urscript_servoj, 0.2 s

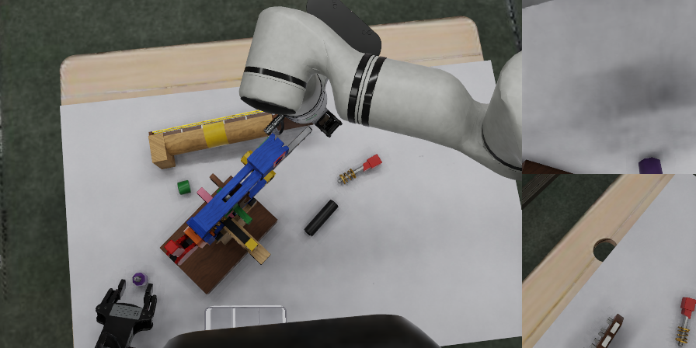R joints 84 105 -144 -57 68 84 118, 382 -91 218, 16 -22 -96, -77 -64 2, 21. L joints 40 -110 131 70 174 -16 359, 164 220 43, 68 -18 -71, 25 97 0, 39. Camera 147 14 1018, 19 -2 -98, -11 -99 0
servoj([1.4606, 1.8251, -2.5122, -0.9945, 1.1818, 1.4658, 2.0637]) # right
rq_move(168) # right
servoj([0.7011, -1.9276, 2.2927, 1.2190, 3.0349, -0.2770, 6.2726]) # left
rq_move(98) # left

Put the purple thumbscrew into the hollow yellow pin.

rq_move(166) # right
servoj([0.6849, -1.9678, 2.2676, 1.1847, 3.0525, -0.2686, 6.2728]) # left
rq_move(96) # left
